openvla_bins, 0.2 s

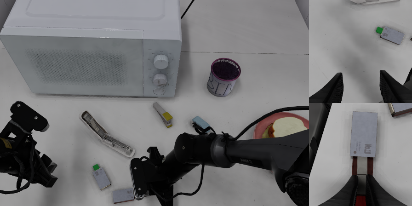R -20 222 685, -44 58 68, -23 -81 55, 10. L -240 125 576, 17 29 94, 82 48 -30, 43. Camera 708, 2 -56 -83

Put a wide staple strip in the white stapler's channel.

128 126 126 128 128 128 15 128 128 128 128 128 128 114
